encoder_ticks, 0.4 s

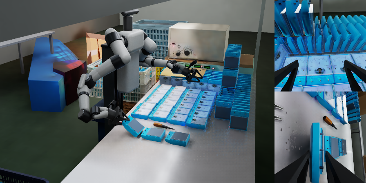R joints 47 42 50 -89 15 -86 -78, 239 -383 77, 53 67 -51, 64 7 76, 31. L joints 45 47 29 -149 50 26 19, 442 303 166, 93 9 -36, 9 -100 0, 89. Torso joints 702. Base. Camera 1064 -1743 835, -46 82 -34, 87 48 0
2584,2529,2619,1035,2221,1072,1158,31,2559,2585,2374,350,2618,2342,2267,89,702,0,0,2048

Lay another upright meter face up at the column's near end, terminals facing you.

2568,2522,2602,1067,2203,1049,1160,90,2559,2585,2374,350,2618,2342,2267,89,702,0,0,2048
